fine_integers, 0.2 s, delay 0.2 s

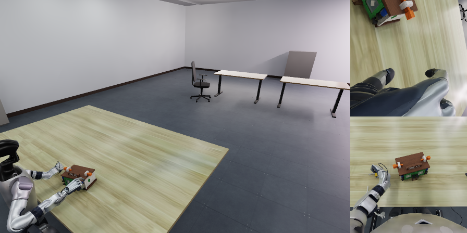R 243 -251 215, 73 29 -62, 68 -20 70, 42, tips -2 68 136, 0 125 134, -12 81 87, -26 81 86, -39 85 77. L 320 284 16, -17 64 -75, 97 26 1, 52, tips -1 65 136, -2 133 135, 12 82 88, 27 82 88, 40 85 79. Camera -206 -1270 1109, 76 50 -41, 55 -84 0
24271,-25127,21534,18885,17559,11549,4241,-201,6831,13624,7,12464,13369,-1150,8074,8653,-2637,8135,8572,-3931,8487,7677,31972,28395,1623,-15234,-19933,-5842,5243,-145,6533,13649,-206,13272,13481,1172,8173,8804,2679,8198,8805,4013,8550,7934

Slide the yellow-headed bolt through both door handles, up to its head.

24254,-25122,21528,18896,17556,11550,4440,-221,6904,13607,-4,12423,13367,-1148,8075,8645,-2635,8135,8566,-3930,8487,7676,31756,28353,1317,-15223,-19953,-5668,5703,-138,6558,13646,-199,13246,13483,1169,8175,8794,2680,8197,8814,4012,8550,7928
